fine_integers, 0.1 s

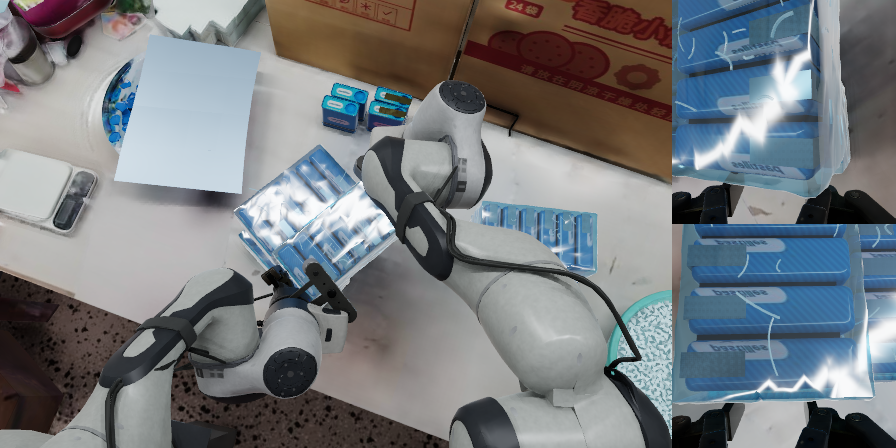R 557 -79 177, -19 20 -96, 62 78 5, 53. L 367 63 168, 44 15 -88, -56 -73 -40, 53. Camera 199 -55 1237, 27 6 -96, 21 -98 0
55679,-7932,17687,-9393,-27333,-1938,5299,36716,6333,16768,-26147,9667,-5381,5264

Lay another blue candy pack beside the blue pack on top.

53170,-5074,16277,-9129,-26864,-1273,5287,38643,4871,18057,-26089,9965,-6424,5287
